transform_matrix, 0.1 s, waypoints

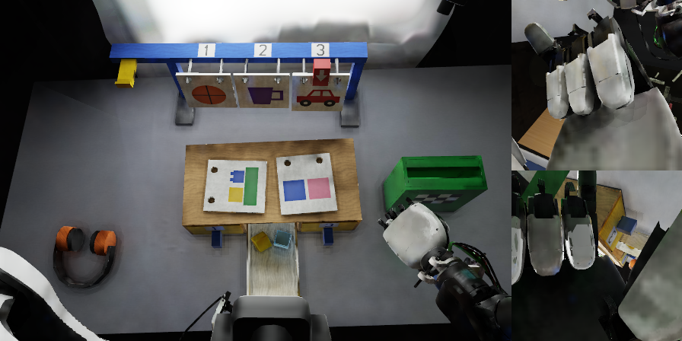R 286 -261 56, -4 8 -100, -88 -48 0, 82, tips 35 129 70, 40 21 79, 26 76 4, 40 74 -8, 53 73 -26. L 154 15 60, 18 -20 -96, 1 -98 20, 34, tips 36 -104 71, 36 -44 73, 20 -73 12, 33 -72 -2, 47 -71 -16. Camera 145 -4 862, 35 6 -93, -1 -100 -7
right matrix: 0.478 -0.877 -0.038 0.286 -0.874 -0.480 0.079 -0.261 -0.087 -0.004 -0.996 0.056; gripper: 0.082; thumb: 0.035 0.129 0.070; index: 0.040 0.021 0.079; middle: 0.026 0.076 0.004; ring: 0.040 0.074 -0.008; little: 0.053 0.073 -0.026
left matrix: 0.984 0.007 0.180 0.154 0.043 -0.979 -0.197 0.015 0.175 0.201 -0.964 0.060; gripper: 0.034; thumb: 0.036 -0.104 0.071; index: 0.036 -0.044 0.073; middle: 0.020 -0.073 0.012; ring: 0.033 -0.072 -0.002; little: 0.047 -0.071 -0.016

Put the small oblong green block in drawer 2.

right matrix: 0.475 -0.879 -0.044 0.285 -0.875 -0.478 0.078 -0.257 -0.089 0.002 -0.996 0.038; gripper: 0.086; thumb: 0.036 0.128 0.071; index: 0.040 0.022 0.079
left matrix: 0.985 0.008 0.171 0.150 0.044 -0.978 -0.205 0.015 0.166 0.209 -0.964 0.067; gripper: 0.039; thumb: 0.036 -0.103 0.071
